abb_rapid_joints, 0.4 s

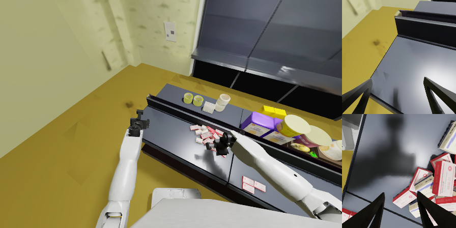R joints -6 -46 37 99 37 -28 75, 405 -268 92, -7 6 -100, 100 4 -7, 55. L joints -5 9 1 -96 0 40 1, 605 294 178, 79 7 -61, -1 -99 -14, 89. Torso joints -135. Base. Camera 158 60 896, 58 1 -82, 2 -100 0
T_ROB_R: MoveAbsJ [-5.7,-46.5,36.8,98.6,37.1,-28.0,75.4], vmax, fine, tool0;
T_ROB_R: g_MoveTo 54.8;
T_ROB_L: MoveAbsJ [-4.7,8.6,0.6,-96.4,-0.1,39.8,0.9], vmax, fine, tool0;
T_ROB_L: g_MoveTo 88.9;
Set_torso [-135.0];
Set_base [0.0,0.0,0.0];

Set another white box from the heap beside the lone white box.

T_ROB_R: MoveAbsJ [-11.4,-40.2,39.6,94.4,40.2,-41.1,76.6], vmax, fine, tool0;
T_ROB_R: g_MoveTo 54.1;
T_ROB_L: g_MoveTo 88.8;
